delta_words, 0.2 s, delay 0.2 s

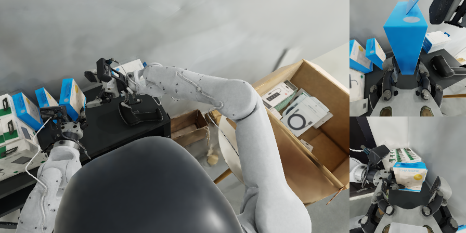R -308 624 428, -98 -3 -20, -20 0 98, 119. L -358 700 392, -11 21 97, 99 0 11, 37. Camera 1081, 0 88 47, 100 0 0

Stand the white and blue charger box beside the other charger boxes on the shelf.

R right 27 away 6 tipaway 0 open 1 L left 73 down 54 near 56 ccw 19 tipleft 1 close 7
